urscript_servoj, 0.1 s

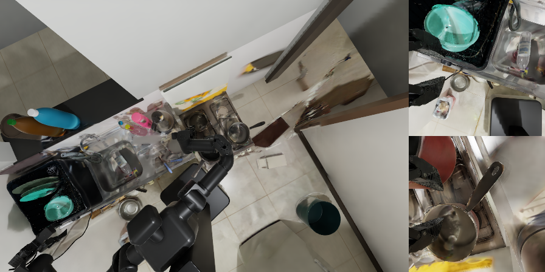R joints -22 -81 44 -126 -15 80 41, 304 -483 84, 3 -23 -97, 80 -58 16, 55. L joints 52 87 69 -103 1 15 -97, 392 513 345, 10 -6 -99, -99 -7 -9, 39. Camera 136 -428 1480, 7 -6 -100, -68 -73 0
servoj([-0.3920, -1.4069, 0.7689, -2.2036, -0.2683, 1.3960, 0.7162]) # right
rq_move(106) # right
servoj([0.9042, 1.5264, 1.2104, -1.7928, 0.0231, 0.2651, -1.6877]) # left
rq_move(150) # left

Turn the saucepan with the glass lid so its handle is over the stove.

servoj([-0.3743, -1.3885, 0.7622, -2.1795, -0.2723, 1.4160, 0.6903]) # right
rq_move(102) # right
rq_move(147) # left
